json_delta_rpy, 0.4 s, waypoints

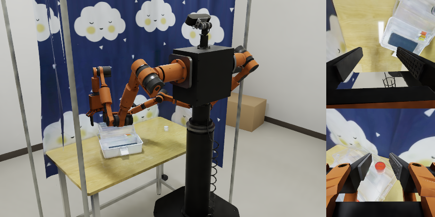R 617 119 185, 80 33 -50, 38 -93 1, 40. L 464 403 242, 3 -1 -100, 1 -100 1, 73. Camera -1038 1140 935, 72 -60 -34, -64 -77 0

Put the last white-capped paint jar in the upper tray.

{"right": {"position": {"x": -2.6, "y": -1.6, "z": 4.9}, "rotation": {"roll": 0.2, "pitch": 0.9, "yaw": -0.3}, "grip": 0.56}, "left": {"position": {"x": -0.1, "y": 0.1, "z": -0.2}, "rotation": {"roll": 0.1, "pitch": 0.0, "yaw": 0.0}}}
